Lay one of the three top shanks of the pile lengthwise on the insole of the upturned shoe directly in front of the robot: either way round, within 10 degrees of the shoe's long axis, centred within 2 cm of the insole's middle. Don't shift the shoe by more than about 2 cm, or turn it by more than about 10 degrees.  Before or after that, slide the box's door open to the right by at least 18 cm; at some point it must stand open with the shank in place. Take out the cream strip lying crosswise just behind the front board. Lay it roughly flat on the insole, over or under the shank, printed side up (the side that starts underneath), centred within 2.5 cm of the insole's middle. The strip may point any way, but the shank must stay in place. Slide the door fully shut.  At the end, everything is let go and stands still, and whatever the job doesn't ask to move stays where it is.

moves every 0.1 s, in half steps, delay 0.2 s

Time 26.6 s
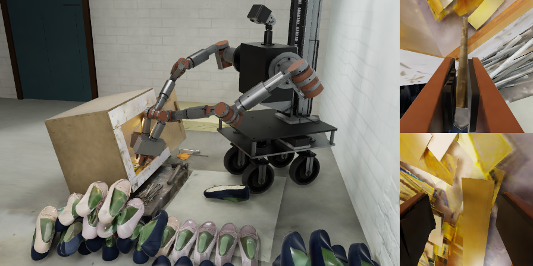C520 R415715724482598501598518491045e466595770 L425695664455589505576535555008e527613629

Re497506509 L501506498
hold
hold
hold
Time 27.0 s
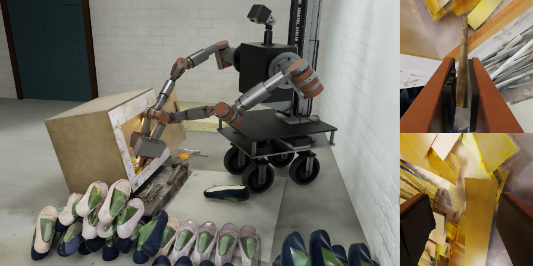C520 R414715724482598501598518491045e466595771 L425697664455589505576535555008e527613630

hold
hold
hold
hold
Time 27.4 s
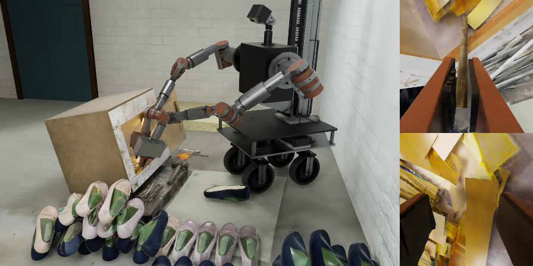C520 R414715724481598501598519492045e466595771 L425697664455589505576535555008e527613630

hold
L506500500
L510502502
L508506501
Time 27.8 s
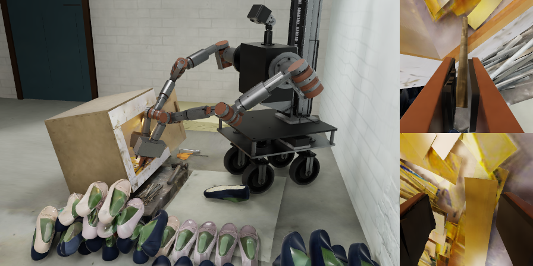C520 R414715724481598501598519492045e466595771 L425697664455589506576535555008e527613630

L504508501
L500508500
L500508500
L501504498
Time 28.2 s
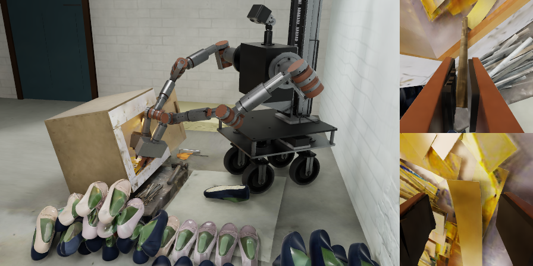C520 R414715724481598501598519492045e466595771 L426698665455589506576535555008e528615629

hold
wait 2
R509498499499502497494 L500500500
R520496499496504492494 L498498499
R522494497497504490500 L496498501
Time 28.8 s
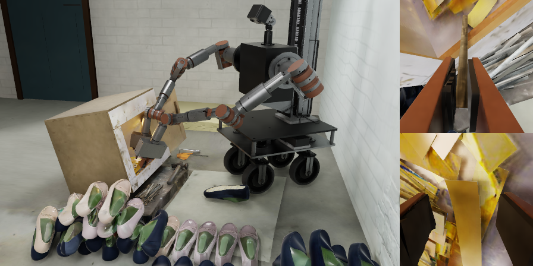C520 R415715724482598501598518491043e466595771 L426698664455589505576535555008e528615629

R520492499496504492500 L495498502
R511496498 L493498502
L494500500
L496502501
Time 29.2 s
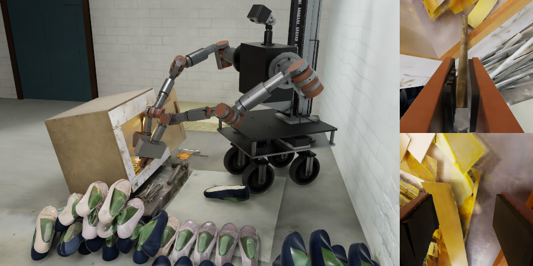C520 R419714724488599499599512488040e464593773 L425699664455589505576535554008e527614630

L497506501
hold
hold
hold
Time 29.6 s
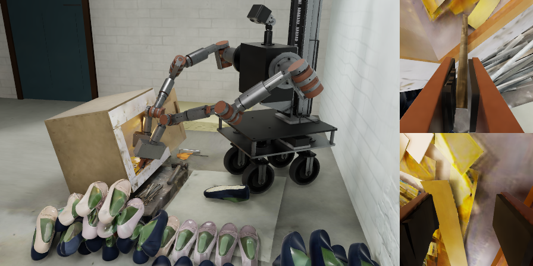C520 R420714724488599499599512488040e464593773 L424699664455589505576536554008e527612633

hold
R480502503502506507465 L500490500
R461506509503512516465 L500480500
R457508512504512518486 L500476500
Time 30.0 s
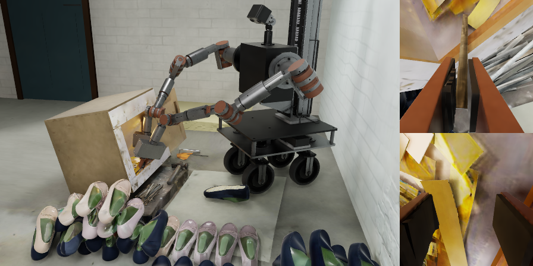C520 R418714724487599499598513487030e464593773 L424699665455589505576535554008e527612633

R460508511505510517500 L499478497
R461508509505510517500 L498488499
R464510510503512516500
R479516505501506509500
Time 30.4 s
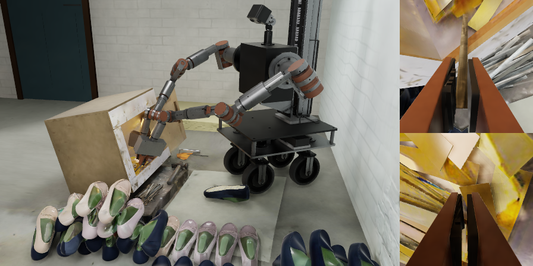C520 R409715726474597504594526478003e467597771 L425695665456589505577535554008e527613630

R492520504501502503500
R497522501
R502524501
R510514497499500497500
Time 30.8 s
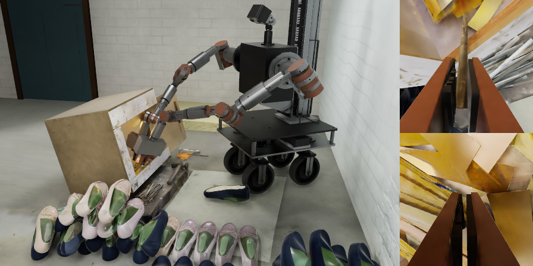C520 R404718728468595506591533474002e470603769 L425695665456589505576535554008e527613630

R518506496498500495500
R517498495498500493500
R518496496499500491500e493494508
R521498495496500492500
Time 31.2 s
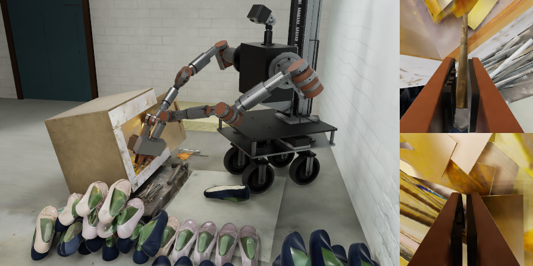C520 R407721727471596505592529475002e472606768 L425695665456589505576535554008e527613630

R519498494496500492500
R520498497499500491500
R521498495497500490500
R510486497499500496500
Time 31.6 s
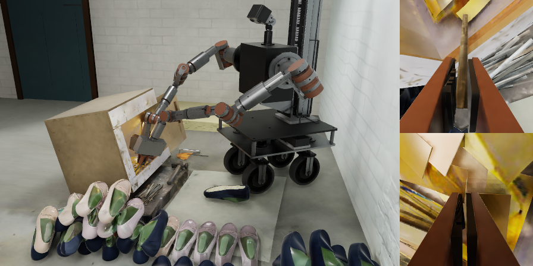C520 R412721726477597504594523474002e470604770 L425695665456589505576535554008e527613630

R497474501
R506476496499494497538
R517482494496490492538
R526486492498488489518
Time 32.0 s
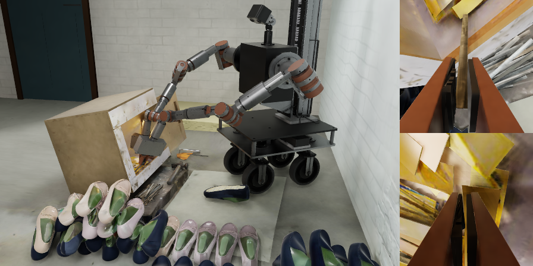C520 R414718725481598503595519474012e468600771 L425695665456589505576535554008e527613630

R529488489496484488500
R517494494496492492500
hold
hold
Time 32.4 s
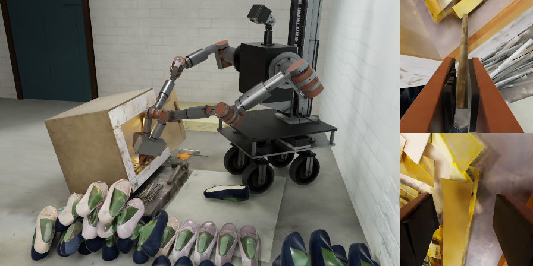C520 R420715724488599499598511483040e464595773 L425695665456589505576535554008e527613629

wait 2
R493500502501502503500 L500504500503496503500
R486500503502506507500 L499508502504490506500
R484500503502508507500 L499518504509484510500
R484500503502506505500 L496524505513480516500
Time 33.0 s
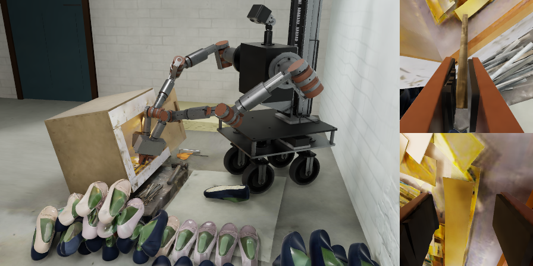C520 R418714724487599499597512481040e464595774 L424695665454588506574535557008e527615628

R493500502 L499522502509488510500
L503520499504496501500
L500514500e507510515
L499510502e505508515
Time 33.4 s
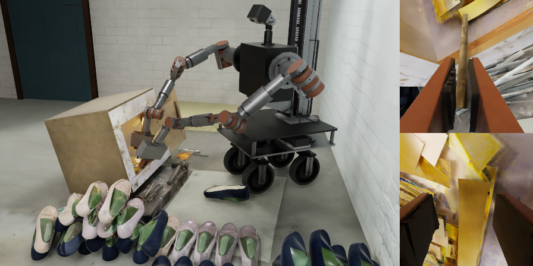C520 R416714724484599501596516478040e465596773 L424700666447584506565536567008e531622626

L497506501
L500506500
hold
hold
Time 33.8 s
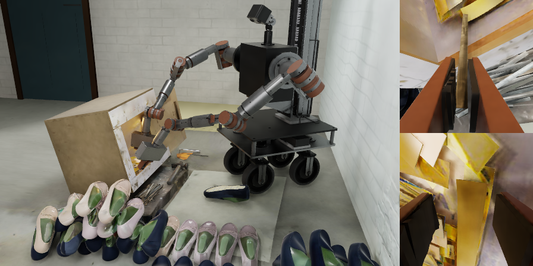C520 R416714724484599501596516478040e465596773 L423701665446584506564536568008e531622628

hold
hold
L499504502
L499506502
L500506500
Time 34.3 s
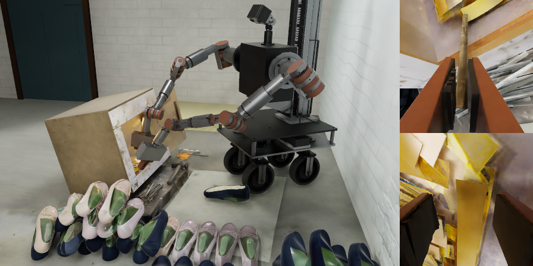C520 R416714724484599501596516478040e465596773 L423702665446584506564536568008e531622628

L500506500
hold
hold
hold
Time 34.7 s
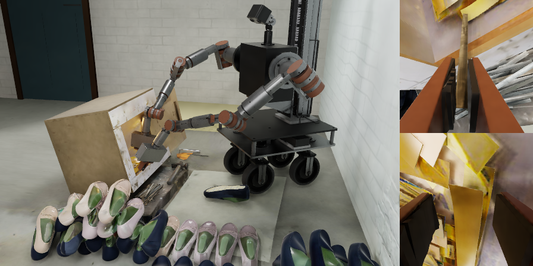C520 R416714724484599501596516478040e465596773 L423703665446584506564536568008e531622629

hold
R498510499 L500502500
R497518497
R499518497
R500518500
R498516499
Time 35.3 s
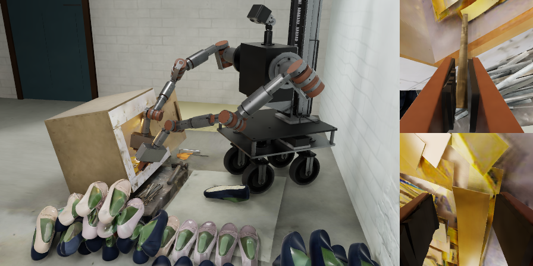C520 R415716725484599501596516478040e467599772 L423703665446584506564536567008e531622629

R500516500
R502510501
R502504501
R501500498500500500482
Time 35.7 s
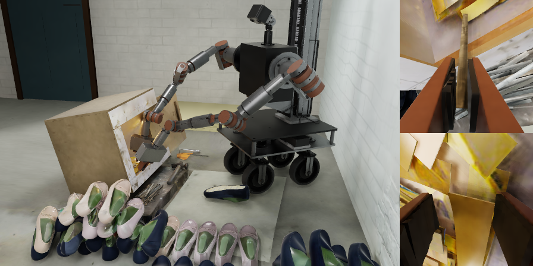C520 R414720725484599501596516478040e469603770 L423703665446584506564536567008e531622629

R501500498500500500482
R500500500500500500494
R500500500500500500495
R500500500500500500495
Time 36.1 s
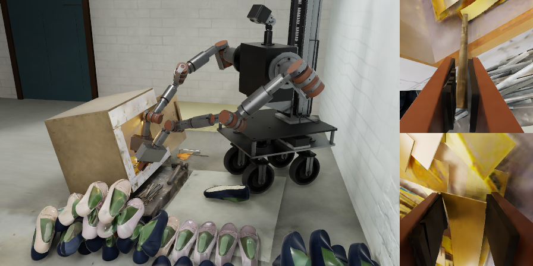C520 R415720725484599502596516479028e470604770 L423703665446584506564536568008e531622629

R500500500500500500505
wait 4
L511482493
L523462489
R501486496 L541446481
R502470490 L560438464
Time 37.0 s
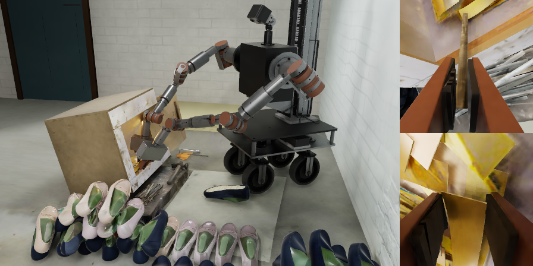C520 R415720725484599502596516478027e469603770 L425700665447584506565536567008e533624625

R502460482495506502500 L571450475506504500500
R505456474492514504500 L578470477510508497500e556552429
R512454468492516504500 L592502487517516494500e568556431
R514452461490518505500 L605528493524522492500
